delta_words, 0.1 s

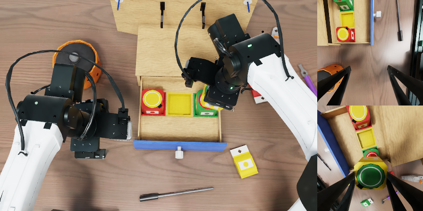R 127 761 319, -14 98 11, 31 -6 95, 60. L -138 751 214, 30 94 12, -2 13 -99, 82. Camera 915, -2 94 35, 100 2 0

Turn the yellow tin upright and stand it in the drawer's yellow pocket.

R left 58 down 10 away 20 tipaway 3 ccw 12 tipright 3 close 41 L right 1 up 5 away 2 tipaway 1 tipright 1 open 1
